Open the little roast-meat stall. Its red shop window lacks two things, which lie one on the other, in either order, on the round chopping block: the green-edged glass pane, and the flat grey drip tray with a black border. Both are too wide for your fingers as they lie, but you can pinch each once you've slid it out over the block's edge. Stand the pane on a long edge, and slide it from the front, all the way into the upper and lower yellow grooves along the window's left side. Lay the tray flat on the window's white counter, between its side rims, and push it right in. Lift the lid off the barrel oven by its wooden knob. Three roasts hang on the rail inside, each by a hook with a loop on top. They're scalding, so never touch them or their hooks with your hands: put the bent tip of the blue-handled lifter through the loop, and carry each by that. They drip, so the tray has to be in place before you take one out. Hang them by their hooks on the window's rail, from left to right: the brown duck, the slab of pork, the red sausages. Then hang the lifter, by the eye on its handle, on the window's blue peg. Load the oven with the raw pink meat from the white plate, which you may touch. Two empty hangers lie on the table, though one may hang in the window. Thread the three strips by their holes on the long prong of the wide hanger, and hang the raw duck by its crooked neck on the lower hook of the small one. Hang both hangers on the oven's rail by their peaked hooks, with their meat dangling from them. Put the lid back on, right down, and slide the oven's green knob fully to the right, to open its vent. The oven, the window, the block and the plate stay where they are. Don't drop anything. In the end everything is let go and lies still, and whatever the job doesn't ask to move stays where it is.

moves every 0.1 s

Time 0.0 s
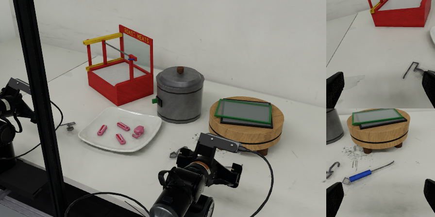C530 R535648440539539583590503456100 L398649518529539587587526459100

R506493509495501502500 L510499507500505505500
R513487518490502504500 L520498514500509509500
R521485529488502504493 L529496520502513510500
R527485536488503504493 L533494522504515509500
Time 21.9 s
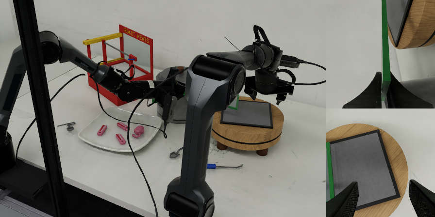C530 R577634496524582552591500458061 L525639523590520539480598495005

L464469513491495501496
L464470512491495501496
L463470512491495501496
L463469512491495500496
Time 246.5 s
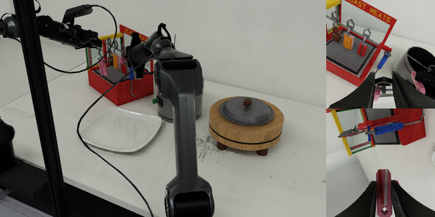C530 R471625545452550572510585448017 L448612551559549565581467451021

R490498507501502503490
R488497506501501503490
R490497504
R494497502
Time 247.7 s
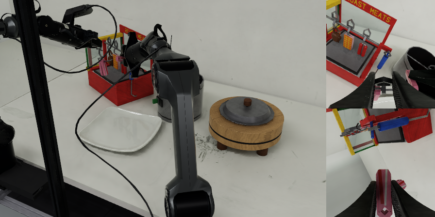C530 R468625547452548573507585448017 L448612551559549565581467451021

hold
R496500500500499501490
R493501500
R491502500500498502490
R489503500
R492503502
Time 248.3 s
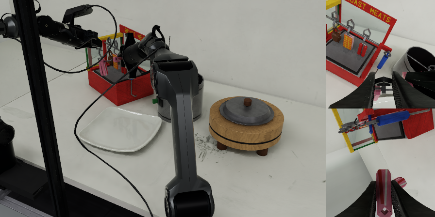C530 R465625547450548572506585448017 L448612551559549565581467451021

R494502503
R495501504
R495502504
R495502504
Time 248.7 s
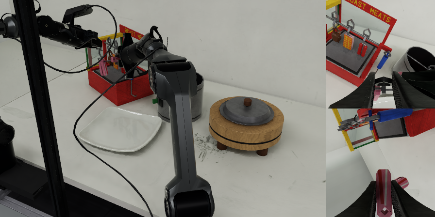C530 R463626548449547572506586449017 L448612551559549565581467451021

R495503503
R495504503
R494504502
R495503501
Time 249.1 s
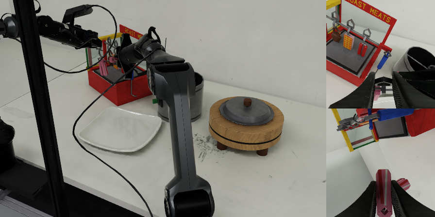C530 R462626549449547572506586449017 L448612551558549565581467451021

R497502500
R498501500
R498501500
hold
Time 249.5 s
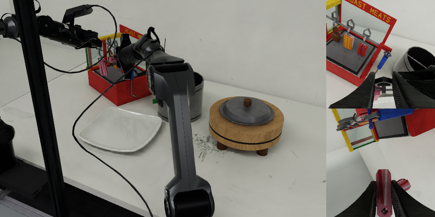C530 R462627549450547573506586449017 L448612551558549565581467451021

hold
hold
hold
R496502502
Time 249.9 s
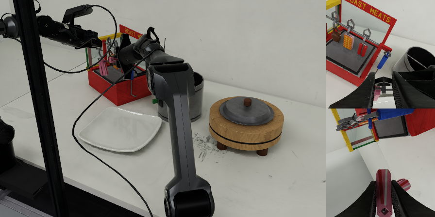C530 R461627549450547573506586449017 L448612551558549565581467451021

R493504505
R491505506
R490505506
R494503504499500500515
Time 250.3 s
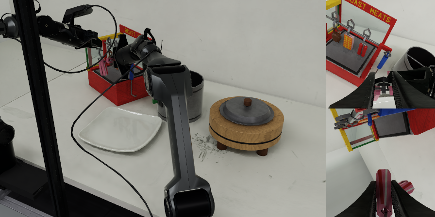C530 R459628552449547572506586449018 L448612551558549565581467451021

R498502501499500499515
R500501500499500499511
hold
R500502499
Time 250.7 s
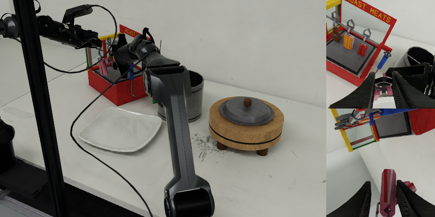C530 R458628552450547573506586449030 L448612551558549565581467451021

R500503499
R510496489
R519489480
R518490482
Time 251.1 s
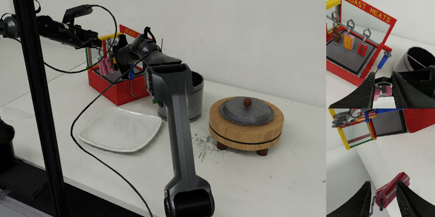C530 R460627548449548572507585448030 L448612551558549565581467451021

R529492488501500495500
R538500491501500489500
R542505491500499487500
R546506492500499484500
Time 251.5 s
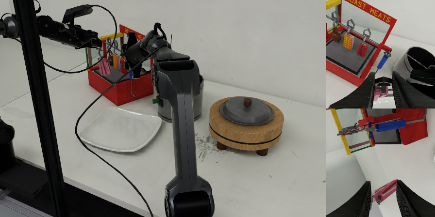C530 R469625546453551572513585448030 L448612551558549565581467451021

R547506492501499484500
R548507492501499483500
R548507492501499483500 L515500504501504503490
R547507491500499483500 L529500508501508506490
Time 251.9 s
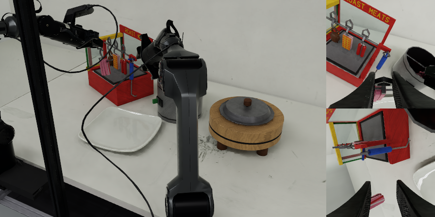C530 R485627544462558572529581450030 L450612552559549564580468450021

R547507490500499483500 L540500512502511509490
R534505492500499488500 L529501508502509508490
R533505491500499488500 L529501507502509508490
R536506489500499486500 L533501508503511508490
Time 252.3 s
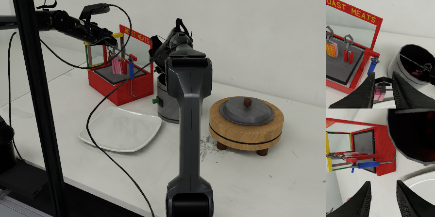C530 R496628541469563572541577450030 L461612555562552558577474441021

R542507487500499484500 L541500509503512509490
R533505490500500488500 L530501506503509507490
R533504489500500488500 L531501504502509506490
R535504487501500487500 L534500504504510507490
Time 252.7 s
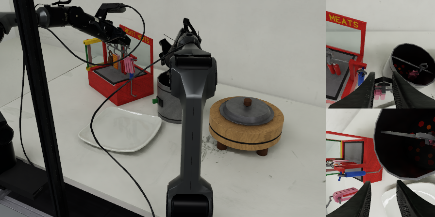C530 R506629538477566571551571451030 L473612558565555553571481433021

R540505485501499484500 L541499505505512508490
R533503489501500488500 L530501503504509506490
R532502489502500487500 L530501502504509505490
R534502487502500486500 L534500501505510505490
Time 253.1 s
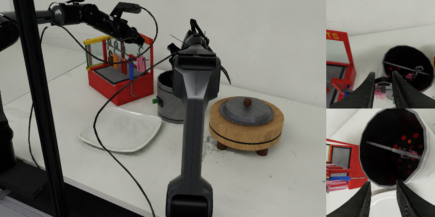C530 R515631534485569571560563451030 L484612559567556548564488424021

R540503485502500484500 L541499501506512505490
R532501489502500488500 L530500500504509504490
R531501488502500487500 L530500498504508503490
R532502485502499486500 L535499497505508501490
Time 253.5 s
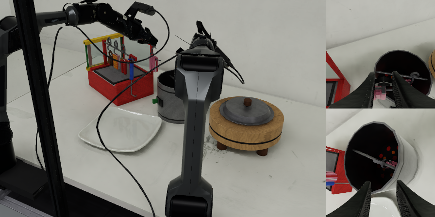C530 R525632530494570571569554452030 L496612560570556544556495418021

R538503482502499484500 L543497496506510501490
R529501487502500488500 L530499497505507501490
R530501485502500486500 L522507497503506503490
R534502481502500484500 L519514498502506504490
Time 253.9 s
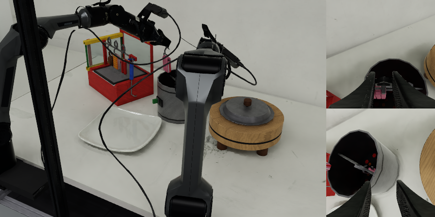C530 R534633525503570571576545453030 L506613559573555541550500413021

R535502480502499484500 L518516499502506505490
R537503477502499482500 L512525500500505506490
R538503475503499481500 L505532500498504506490
R533502477502499483500 L501530501497502505490
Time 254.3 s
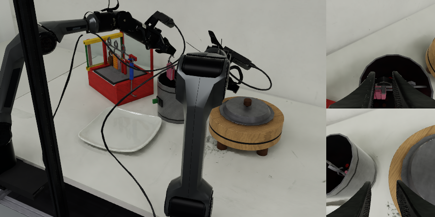C530 R544634517514568572584531455030 L510622559571559538545503411021

R533501476502499482509 L500534501497501505490
R534502473502499481509 L500537501497501504490
R530501475502499483505 L500533502498500502490
R529502477502499484506 L501531501
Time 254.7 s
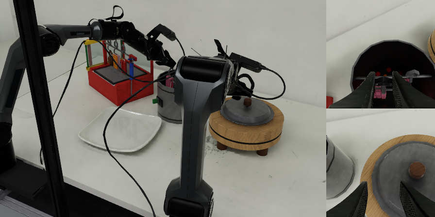C530 R553635510523565572588518456039 L510632558569564534543502410021

R525501479502499485506 L502528502
R523501481502499486500 L502525501
R520501483502499488500 L502521501
R514499489502500492500 L501513501
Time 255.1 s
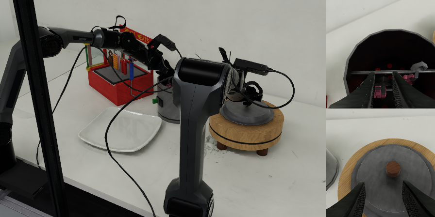C530 R560636504531560573590505457044 L510641558569564535543502410021

R511501497502500494500 L501505501
R509503502502500496500
R509504503502500497500
R509508503
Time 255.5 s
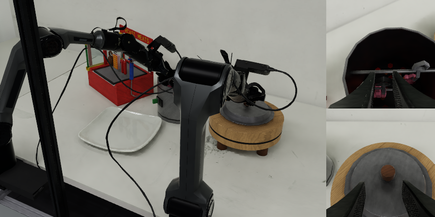C530 R562637504533558575591502459044 L510642558569564535543502410021

R509508503
R509507504501501499500
R509506504
R508502503
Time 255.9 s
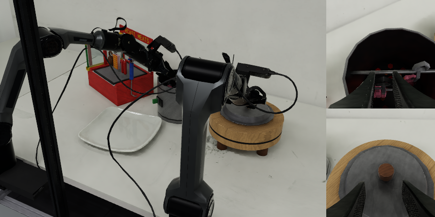C530 R563640505533559574591501458044 L511642559569563535544502410021

R507499502
R506497502
R505497502
R505497501
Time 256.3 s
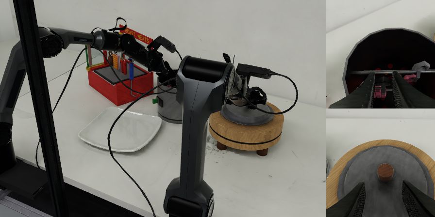C530 R564640505533559574591501458044 L511642559569563535544502410021

R505497501
R504498501
R502499500
hold
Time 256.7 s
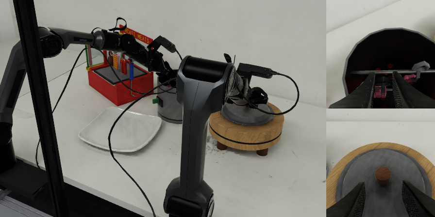C530 R565639506534557575591501458044 L511642559569563535544502410021

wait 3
L503500503
L507499505
L511499507
L513498507
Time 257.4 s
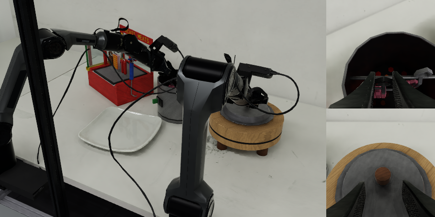C530 R565639506534557575591501458044 L513642560570562536544502410021

L511500505
L510501504
L506501503
L503504501
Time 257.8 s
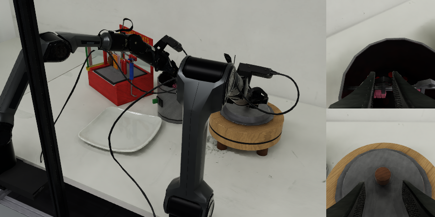C530 R565639506534557575591501458044 L516643562570562535544502410021

L500506500
L499506500
L499507500
L499509501
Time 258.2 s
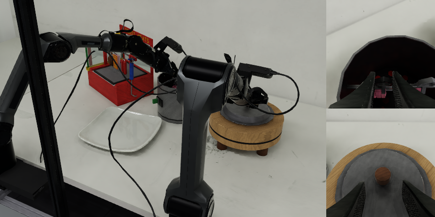C530 R565639506534557575591501458044 L516644561569563535544502410021

L499508501
L500505501
L500503501
L500502501
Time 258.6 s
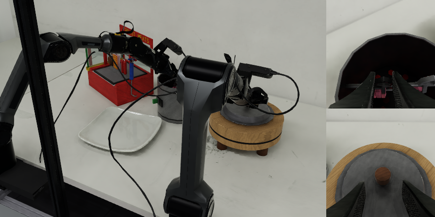C530 R565639506534557575591501458044 L516645561569563535544502410021

L500503501
L500503501
L500502501
L500502501
L500502501
L500502501
L500502501
L500502501
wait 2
R504505507500500499500 L500502501500500501514
R507511515 L499502501500500501514
R509513519 L500502500500500500512
R509510520 L499497500
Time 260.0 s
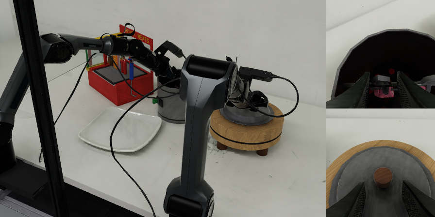C530 R566644509534558574591500458044 L516648562569564535544502410034

R507505517 L499493500
R505502514501500498500 L499494499
R503499510501500499485 L490485495500500500500
R502497508501499499485 L482475492
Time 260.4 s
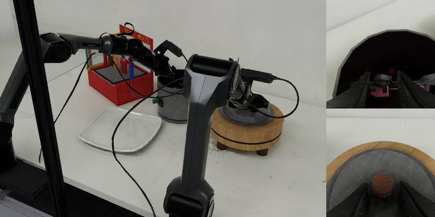C530 R568646512535558574591500458034 L515646561569564535544502410034

R501496506501499499492 L475470487502497498500
R500496505 L472471484504495497500
R500496505501500500470 L467483483505493496500
R500497505501500500470 L464493483506494496500
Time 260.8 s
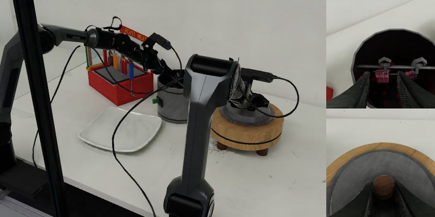C530 R568646512534558574591500458024 L505638556568561541549504413034

R500497504501500500477 L468499484506495496500
R500497503501500500477 L468505485506497495500
R500497502501500500477 L468509486506498495500
R500497501 L468511487506500494500
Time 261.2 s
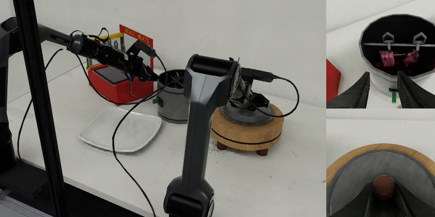C530 R568646513535558574591500458024 L494641552568556547553507415034

R500498501 L469515489505502493500
R500498501 L471520489505504492500
R500498501 L474521490504505493500
R500491501 L479525492501506492466
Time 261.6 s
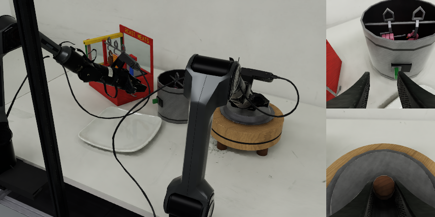C530 R568646513535558574591500458024 L484649547573550547550508414034

R499485500 L482529495498507490466
R499480500 L485533495497508489481
R498472502502499499490 L491527495497506493500
R497464505503499498490 L496515496498504497500
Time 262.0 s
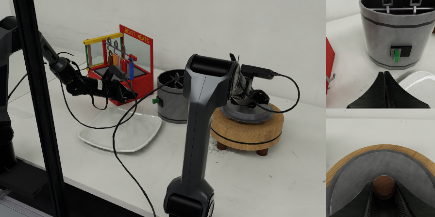C530 R568644513533560573591500458024 L479657546581543541545501411000

R489463515503496498490 L499505499
R480466524502494498490 L499503499
R474470530501492498490 L499504500
R471476531501492499490 L499504500
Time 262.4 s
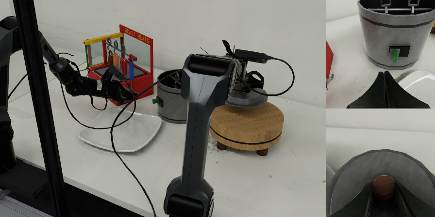C530 R562634521529558576593500464024 L479657546582542540544500410000

R471480530500491499490 L499504500
R470482530500491499490 L500503500
R480485520500494499490 L500502499
R478486520500494499490
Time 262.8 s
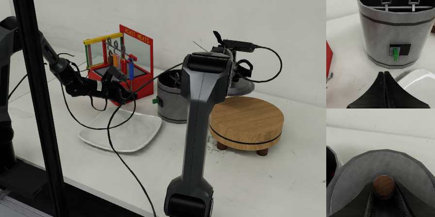C530 R554631530522559577596500472024 L478658546582542539544500410000

R474486522500493499490
R468485527501491500490
R476487519501493499490
R475487518501493499490
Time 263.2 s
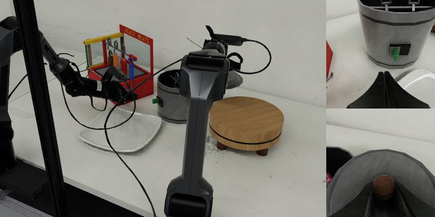C530 R545629537516560578598501479024 L478658546582542539544500410000

R472488520501493499490
R466487525501492499490
R474488518501494499490
R473489516501494499490
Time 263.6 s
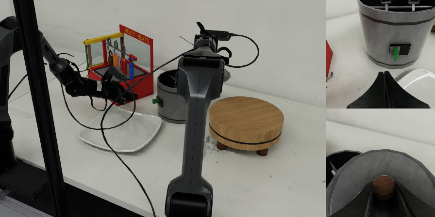C530 R537628544510561578599501486024 L478658546582542539544500410000

R471490517501493499490
R466490521501492499490
R462492521501492499490
R465493518501492499490
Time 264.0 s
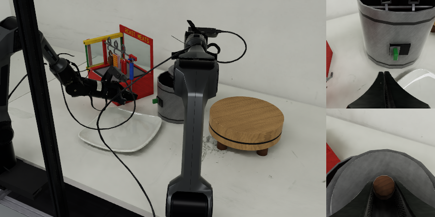C530 R526629551504562578600500495024 L478658546582542539544500410000

R470493514502494500490
R477493511502495500490
R482492509502496499490
R488494506502497499490
